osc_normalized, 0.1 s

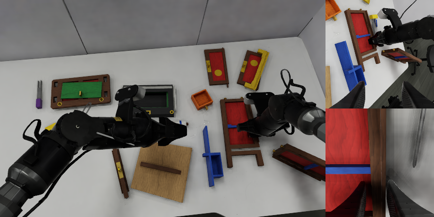R 344 -303 20, 0 0 -100, -4 -100 0, 22. L 306 -35 251, 12 -81 -57, -27 -58 77, 39. Camera 156 6 760, 37 -4 -93, -9 -100 1

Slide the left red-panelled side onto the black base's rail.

[0.000, 0.003, -0.004, 0.003, 0.010, -0.001, 1.00, -0.003, -0.014, -0.010, 0.000, 0.000, 0.000, 0.21]
